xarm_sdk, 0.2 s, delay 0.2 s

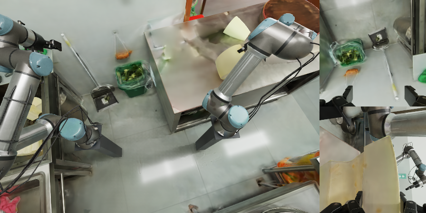R 430 -570 434, -36 92 -18, -1 19 98, 61. L 376 508 649, 44 1 -90, 1 100 2, 87. Camera -270 -9 1331, 38 -2 -92, -8 -100 -1
right.set_servo_cartesian([430.4, -570.2, 433.6, 100.3, -3.1, -159.2])
right.set_gripper_position(588)
left.set_servo_cartesian([376.0, 508.4, 648.5, 179.0, 26.0, 178.9])
left.set_gripper_position(848)

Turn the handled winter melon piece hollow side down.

right.set_servo_cartesian([425.8, -586.2, 407.5, 80.3, 0.2, -155.5])
right.set_gripper_position(211)
